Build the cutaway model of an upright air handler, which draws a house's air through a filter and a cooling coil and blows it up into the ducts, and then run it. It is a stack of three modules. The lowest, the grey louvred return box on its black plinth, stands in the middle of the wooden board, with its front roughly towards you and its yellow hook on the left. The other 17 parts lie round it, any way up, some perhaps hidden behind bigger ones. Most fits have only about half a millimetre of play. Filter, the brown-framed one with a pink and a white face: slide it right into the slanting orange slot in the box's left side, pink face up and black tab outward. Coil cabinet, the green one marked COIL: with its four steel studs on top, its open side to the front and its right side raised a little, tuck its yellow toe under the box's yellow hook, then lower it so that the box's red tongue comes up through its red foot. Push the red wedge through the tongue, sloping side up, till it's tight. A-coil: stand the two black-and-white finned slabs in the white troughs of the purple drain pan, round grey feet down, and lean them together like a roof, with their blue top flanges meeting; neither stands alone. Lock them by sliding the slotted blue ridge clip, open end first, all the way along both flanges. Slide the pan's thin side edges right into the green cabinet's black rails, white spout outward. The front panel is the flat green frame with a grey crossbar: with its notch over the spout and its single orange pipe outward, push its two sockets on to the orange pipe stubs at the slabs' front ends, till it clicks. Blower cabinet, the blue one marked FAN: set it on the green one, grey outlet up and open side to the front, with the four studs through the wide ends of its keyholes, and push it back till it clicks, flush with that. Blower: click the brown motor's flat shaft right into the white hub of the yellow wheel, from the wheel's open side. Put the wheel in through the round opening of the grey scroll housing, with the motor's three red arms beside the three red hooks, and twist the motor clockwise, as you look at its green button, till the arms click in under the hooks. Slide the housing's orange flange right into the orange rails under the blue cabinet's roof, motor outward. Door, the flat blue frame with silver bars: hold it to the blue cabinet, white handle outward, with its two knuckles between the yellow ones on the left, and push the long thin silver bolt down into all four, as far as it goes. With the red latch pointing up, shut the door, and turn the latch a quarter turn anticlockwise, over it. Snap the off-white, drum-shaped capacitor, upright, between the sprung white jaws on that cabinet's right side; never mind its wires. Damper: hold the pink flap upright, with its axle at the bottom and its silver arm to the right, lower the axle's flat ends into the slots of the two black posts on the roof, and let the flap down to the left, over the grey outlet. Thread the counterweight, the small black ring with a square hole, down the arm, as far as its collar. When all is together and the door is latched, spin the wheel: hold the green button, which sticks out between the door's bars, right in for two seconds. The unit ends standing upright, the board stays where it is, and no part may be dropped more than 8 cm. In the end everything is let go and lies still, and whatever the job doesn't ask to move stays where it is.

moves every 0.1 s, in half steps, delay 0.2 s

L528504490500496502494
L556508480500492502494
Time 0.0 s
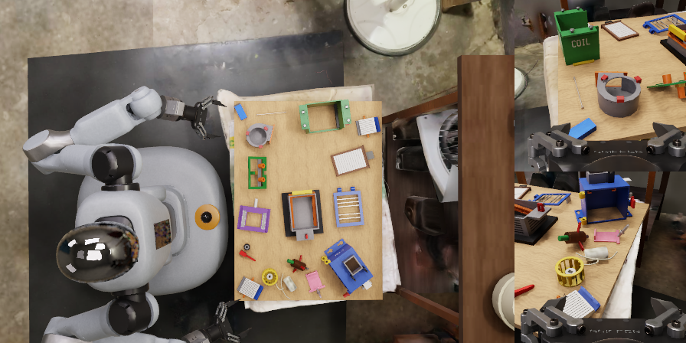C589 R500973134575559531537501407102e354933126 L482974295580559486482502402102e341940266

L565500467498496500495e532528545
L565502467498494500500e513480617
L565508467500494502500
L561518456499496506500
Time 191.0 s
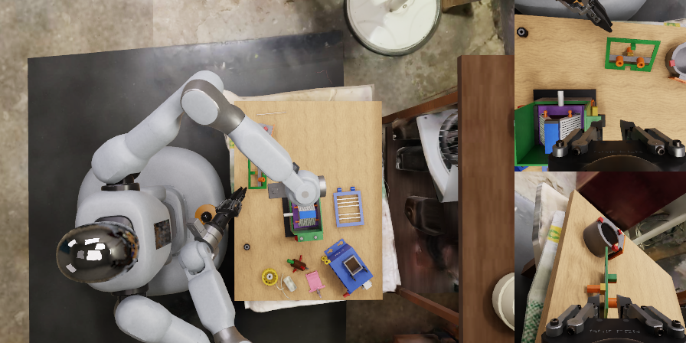C589 R496976240551549571569427501021e492906110 L534940242500600500491500600023e471840300

hold
R510510514
R517516523
R519516525
R515512520e523490536
R508508513e525480534
R508504511
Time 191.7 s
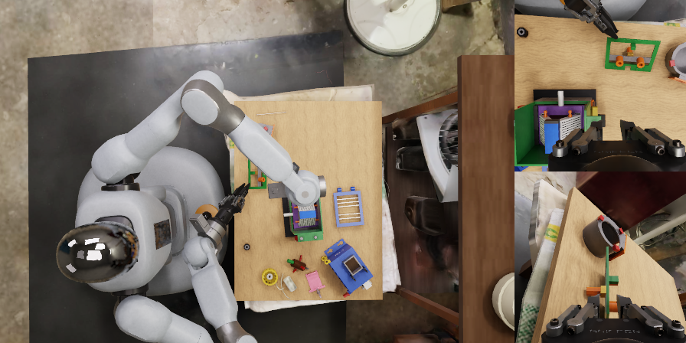C589 R499979244551549570569427501021e494907114 L534940242500600500491500600023e471840300

R507508509
R509508509
R507506509e520480531
R506506511e523474538
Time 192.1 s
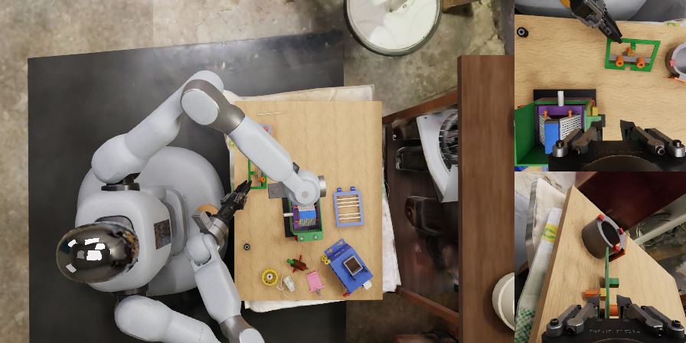C589 R501980246551549571568427502021e498905119 L534940242500600500491500600023e471840300

R506504511
R505504505
R502502502500500500480
R500502500502500500480e508488513
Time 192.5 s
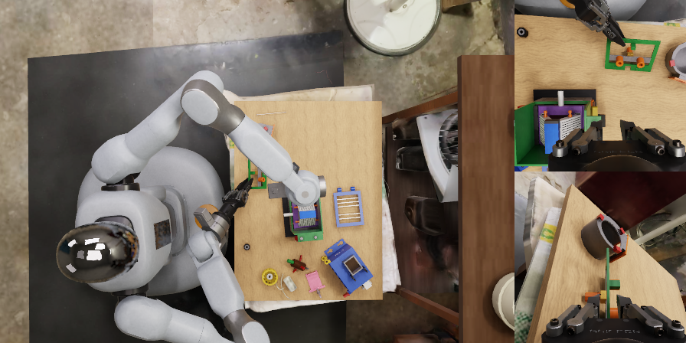C589 R502981248551549571568427501021e500902124 L534940242500600500491500600023e471840300

R500500500502500500489e508488513
hold
hold
hold
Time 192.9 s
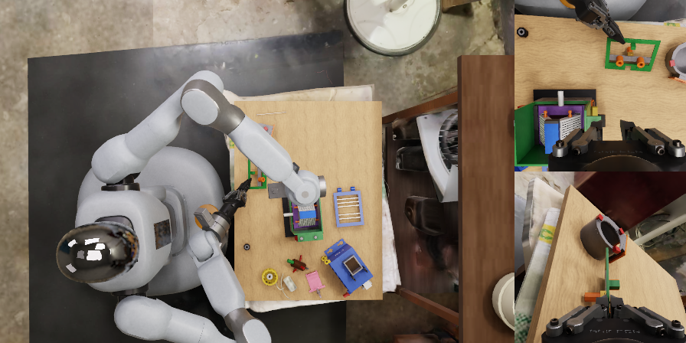C589 R502981248551549571569427501003e501900126 L534940242500600500491500600023e471840300

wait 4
R500474500
R502446498
R517434478500498516498
R531442456500498530498e475376424
R551444443502500529498e458378413
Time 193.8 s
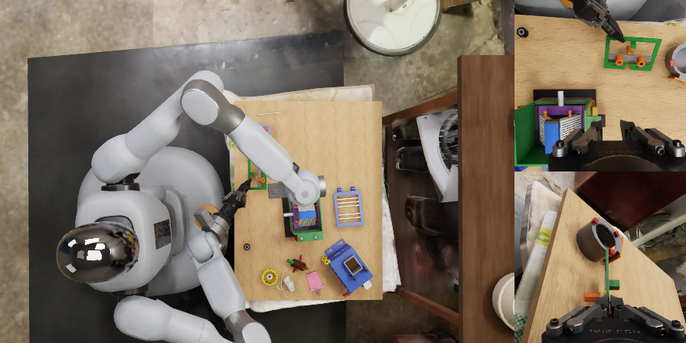C589 R501977247548552571572430503003e500895123 L534940242500600500491500600023e471840300

R549456440500498528498
R538476459498500516498
R542474460500500516498
R532478450499498532498
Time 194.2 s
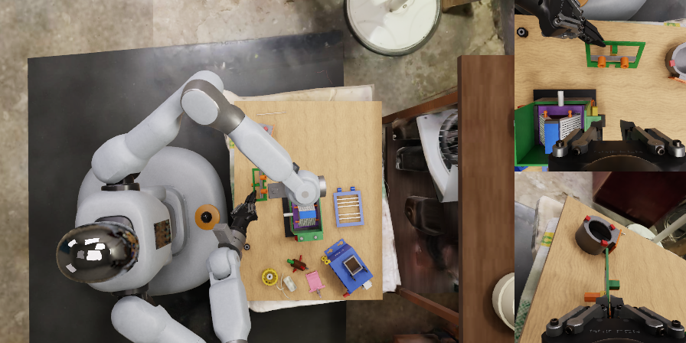C589 R507969237534562571585448505003e493875108 L534940242500600500491500600023e471840300

R544478460500504516498e460484454
R544476462500502514498e463492460
R529478452500496530498
R544476464500502516498
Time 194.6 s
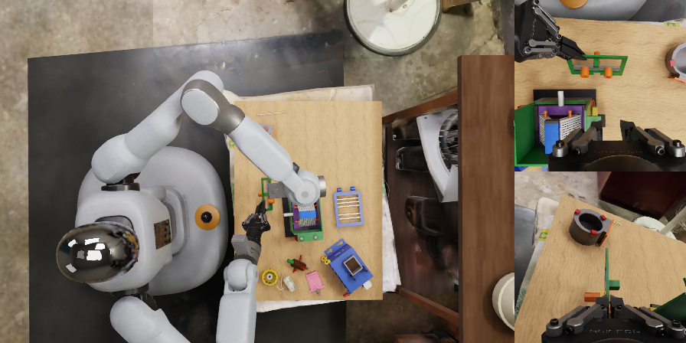C589 R512966229521567571593464507003e486869099 L534940242500600500491500600023e471840300

R548474463500502516498
R531476456500498528498
R546478462500504516498
R539482471500502512498e491506491
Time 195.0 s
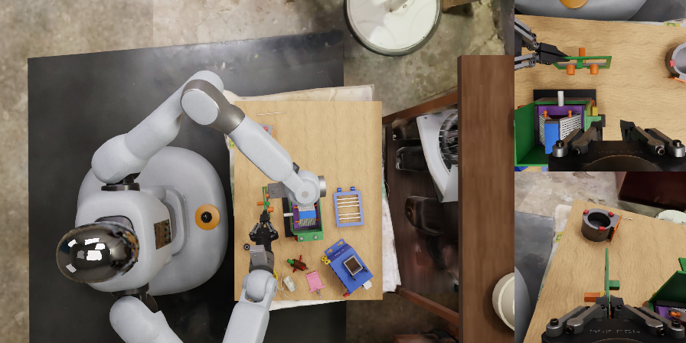C589 R515963221505571571598483510003e481866095 L534940242500600500491500600023e471840300

R526484474500498516498e497508493
R537486471500502514498
R528490478500502512498
R520492485501500508498
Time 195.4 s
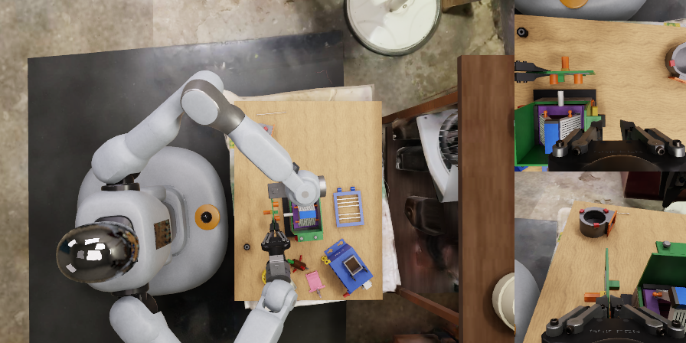C589 R522960215497571570599495510003e480866093 L534940242500600500491500600023e471840300

R519494495
R518496499
R514498502500500502498
R514498502
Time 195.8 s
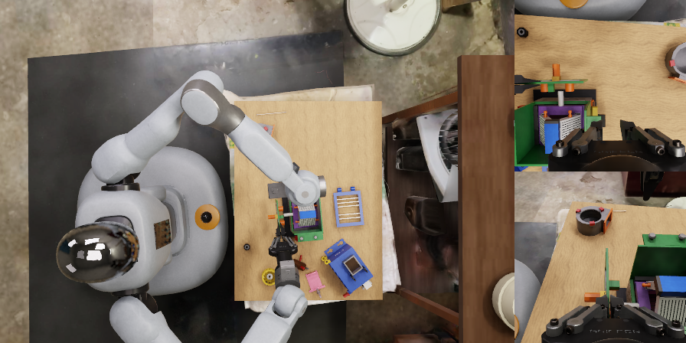C589 R526958212493571570600500510003e480866094 L534940242500600500491500600023e471840300

R514498502
R512498502
R508498503
R504498503
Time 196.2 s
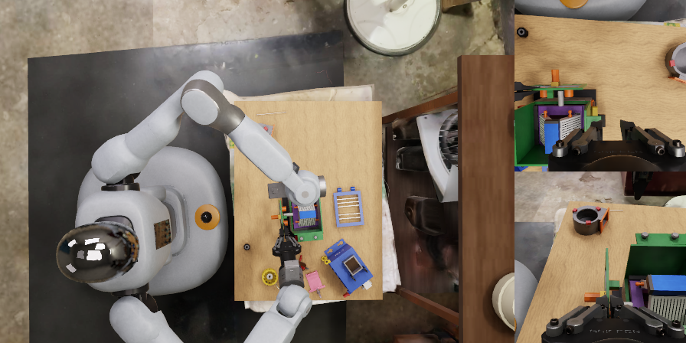C589 R528958211493571570600500510003e482866095 L534940242500600500491500600023e471840300

hold
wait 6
R500498500502502498498
R508498501
R514500500
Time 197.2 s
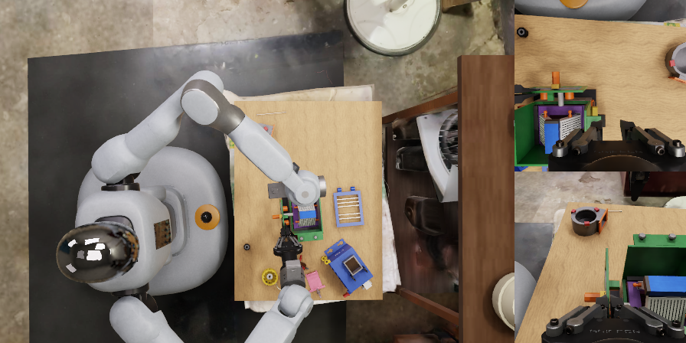C589 R529958212493571570600500510003e482866096 L534940242500600500491500600023e471840300

R520502501
R522500501
R520500501
R520500501
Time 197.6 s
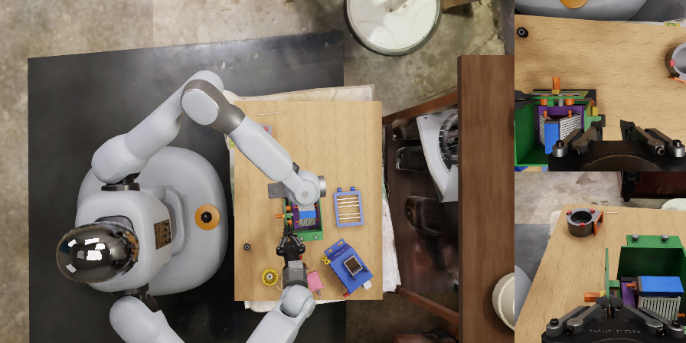C589 R532958212494570571600500509003e483866096 L534940242500600500491500600023e471840300

R512502502
R512500502
R512500502
R512500502
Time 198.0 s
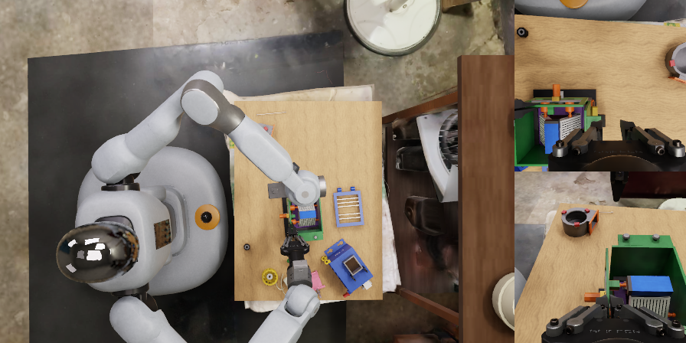C589 R535958212494570571600500509003e484866098 L534940242500600500491500600023e471840300

R510500501
R512500500
R512500500
R510500499
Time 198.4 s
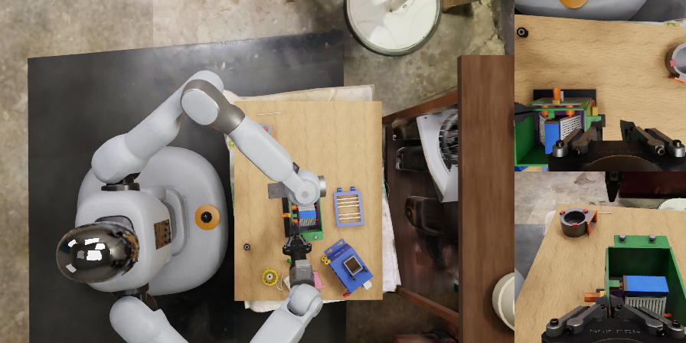C589 R536958213493570571600500510003e485866099 L534940242500600500491500600023e471840300

R508500499
R508500499
R508500499
R508500499
R508500499
R508500499
R508500499
R508500499
R506500499
R506500499
hold
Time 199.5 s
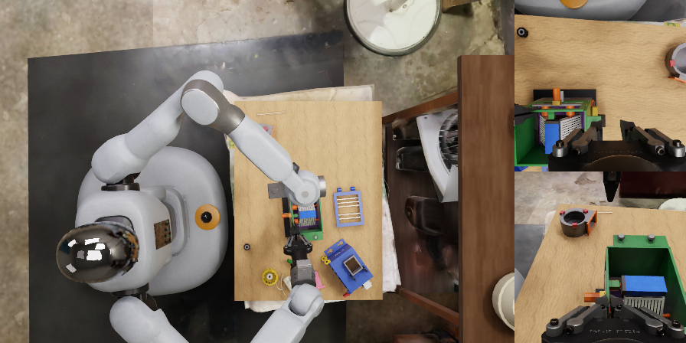C589 R537958213493570571600500509003e486866100 L534940242500600500491500600023e471840301

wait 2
R500500500500500500514 L482498524
R500500500500500500513 L465496547
R500500500500500500510 L467496548
R500488488 L465496545
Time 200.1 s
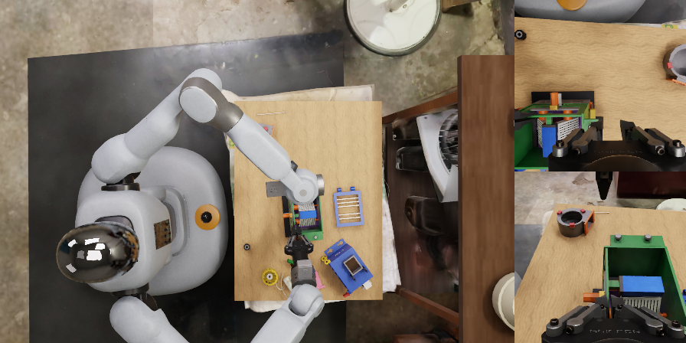C589 R538958213494570571600500509009e486866099 L532940245500600500491500600023e469840303

R500474474498498500500 L462494555
R505466466 L461494561
R521466465490494497540 L457496558
R538470461483490493540 L455496560
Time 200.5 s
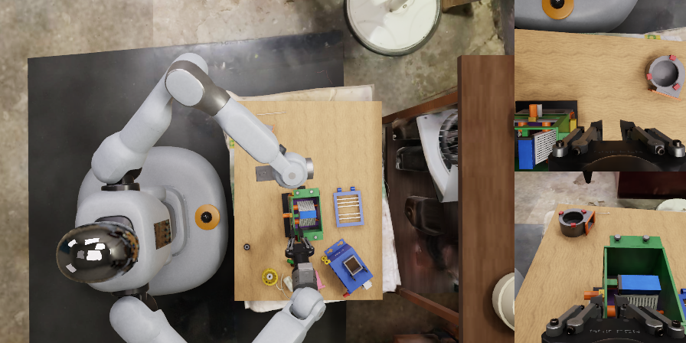C589 R538954210494571571600499510015e485865099 L525939255500600500491500600023e460840313

R550466465481490491535 L457496558
R556474464479488491516e520482531 L477496533
R563484459475484490506e526486540 L492498511
R550486473483490493500
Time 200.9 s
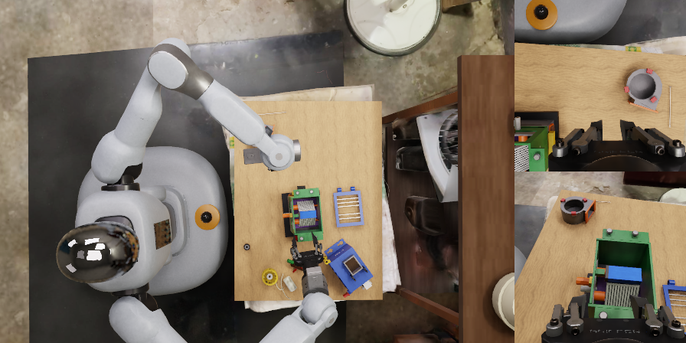C589 R545949203492578561598497518057e485860102 L517938266500600500491500600023e450842321

R548492473483490493500
R556498462477484491500 Le495486493
R549498471481488493500 Le495484491
R549502469481490493500
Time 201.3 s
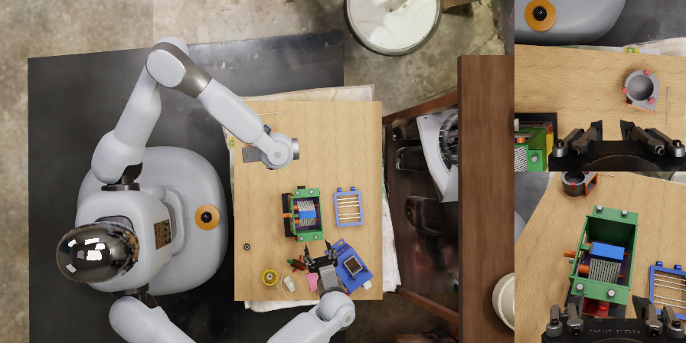C589 R555947196490587548596495528060e490857109 L517938266500600500491500600023e449842322

R557506458475486490500
R545504468481490493500
R545506468481490493500
R553512457475486492500
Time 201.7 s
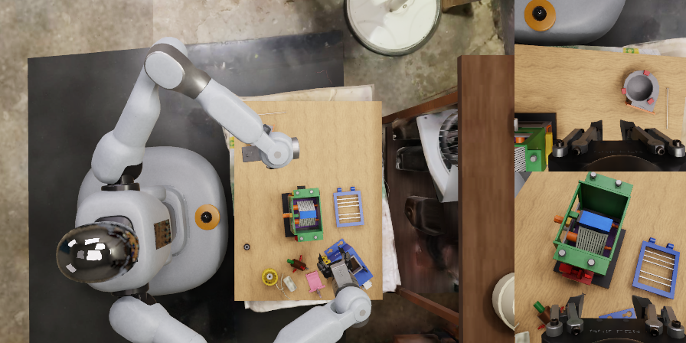C589 R566947190492594534592494538060e495855120 L517938267500600500490500600023e449840321

R543510468481488495500
R545514468481490495500
R548522461479488493500
R545520468481488493500 Le497490493
